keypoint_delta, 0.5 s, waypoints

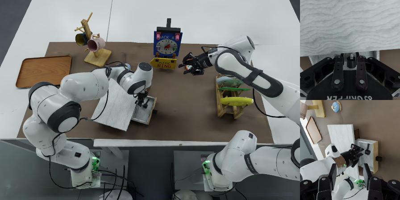R 173 827 594, -71 69 11, 63 70 -35, 46. L -64 1100 522, -11 99 -12, 44 16 89, 28. Camera 1145, 0 90 44, 100 0 0

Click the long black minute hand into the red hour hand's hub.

R500500500503503498497497502 L502513505506500487510500496
